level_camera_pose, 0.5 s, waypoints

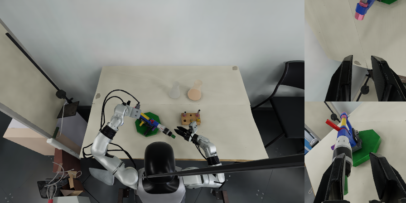R 126 926 384, -81 16 57, 56 51 65, 29. L -167 797 456, -5 85 52, -31 48 -82, 23. Camera 1053, -2 85 53, 100 3 0
R531732346419516557556551565029 L458699364495585552469548418023

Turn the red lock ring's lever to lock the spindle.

R506722354431536563565491576024 L459699364495585552468548418024
